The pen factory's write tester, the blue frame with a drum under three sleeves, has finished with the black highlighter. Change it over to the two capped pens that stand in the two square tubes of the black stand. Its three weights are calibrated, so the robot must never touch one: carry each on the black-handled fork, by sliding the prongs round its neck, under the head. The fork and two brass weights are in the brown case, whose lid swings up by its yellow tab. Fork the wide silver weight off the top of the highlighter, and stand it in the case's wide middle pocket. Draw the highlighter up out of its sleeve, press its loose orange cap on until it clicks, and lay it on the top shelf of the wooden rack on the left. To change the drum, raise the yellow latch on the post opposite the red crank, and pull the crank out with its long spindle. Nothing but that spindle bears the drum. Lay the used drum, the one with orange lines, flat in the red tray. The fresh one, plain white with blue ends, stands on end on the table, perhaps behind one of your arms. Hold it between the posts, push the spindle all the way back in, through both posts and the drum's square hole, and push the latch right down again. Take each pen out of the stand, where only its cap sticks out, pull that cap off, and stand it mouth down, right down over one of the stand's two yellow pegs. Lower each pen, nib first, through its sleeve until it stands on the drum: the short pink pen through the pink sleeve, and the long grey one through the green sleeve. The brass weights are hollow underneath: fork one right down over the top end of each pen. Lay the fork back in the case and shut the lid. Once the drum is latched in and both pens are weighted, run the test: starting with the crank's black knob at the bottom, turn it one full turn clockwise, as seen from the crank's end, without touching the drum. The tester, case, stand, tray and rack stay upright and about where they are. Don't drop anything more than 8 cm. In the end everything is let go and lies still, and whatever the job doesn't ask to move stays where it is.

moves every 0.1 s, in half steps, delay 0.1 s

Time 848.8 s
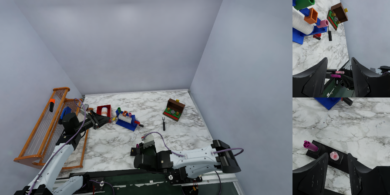C548 R499683320472546584595499532036 L442654351569519570537408489043

R494498500 L516468471483492443500
R496498500 L516472475485492447500
L515478483487494457500
L516492499488496469500
L517502511489496479500
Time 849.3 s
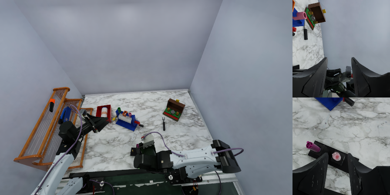C548 R498683320471546584595501532036 L444646345569503572509401495043

L519512517491496485500
L517520523489496487500
L517524525491496489500
L515524525490496491500
L511524519492496494500
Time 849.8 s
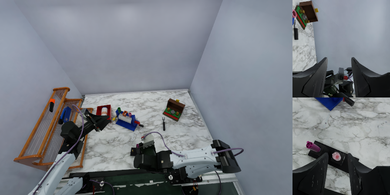C548 R498683320471546584595501532036 L447644347569499572502400497043

L507522514492496496500
L505522510494496496500
L505522510494498498500
L506524508494498498500
L506524508494498498500
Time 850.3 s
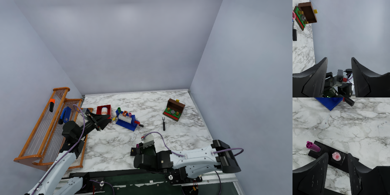C548 R498683320471546584595501532036 L448644347568498573501400497043

L506524508494498498500
L506524508494498498500
L506524508494498498500
L506524508492498498500
L504526506492498498500
L502524504494498498500
L504524504494500498500
